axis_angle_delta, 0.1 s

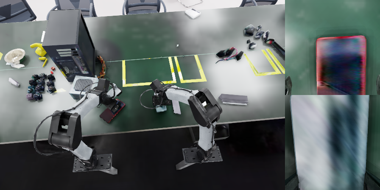R 342 -114 17, 24 0 -97, 0 -100 0, 69. L 341 195 70, 31 -21 -93, -68 -73 -6, 97. Camera -127 23 946, 50 -2 -86, -7 -100 -2

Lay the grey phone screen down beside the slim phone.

right position: 0.0 -0.2 -0.1; rotation: -0.77 0.38 -0.51 0.8; gripper: 2.8
left gripper: 9.8
